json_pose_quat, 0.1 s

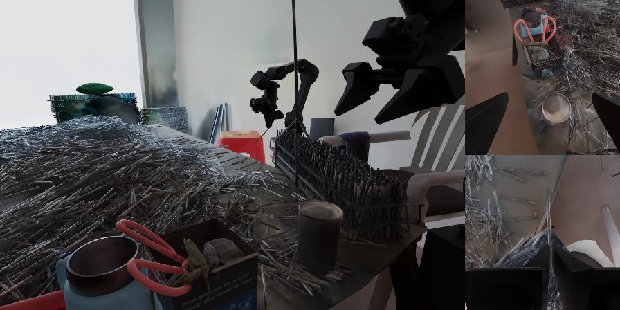R 209 -281 142, 21 44 -87, -69 -57 -45, 1. L 351 446 283, 75 2 -66, 2 -100 0, 86. Camera 641 804 332, -24 -93 -27, -97 25 0
{"right": {"position": [0.209, -0.281, 0.142], "rotation": [0.251, -0.886, 0.390, -0.006], "gripper": 0.001}, "left": {"position": [0.351, 0.446, 0.283], "rotation": [0.005, -0.911, -0.009, -0.412], "gripper": 0.086}}

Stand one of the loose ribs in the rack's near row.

{"right": {"position": [0.177, -0.267, 0.158], "rotation": [0.234, -0.803, 0.542, 0.083], "gripper": 0.000}, "left": {"rotation": [0.005, -0.911, -0.010, -0.412]}}
